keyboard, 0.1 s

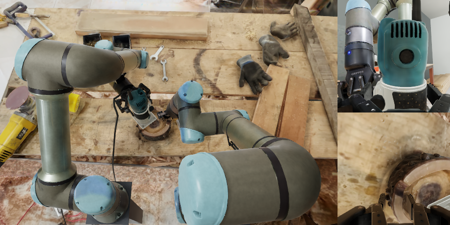R -2 940 460, -25 95 17, -92 -18 -35, 37. L -107 859 458, 61 -10 -78, -78 5 -62, 88. Camera 991, 0 89 46, 100 0 0

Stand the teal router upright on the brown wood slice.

R> d1 r4 s1 L> a3 r1 w4
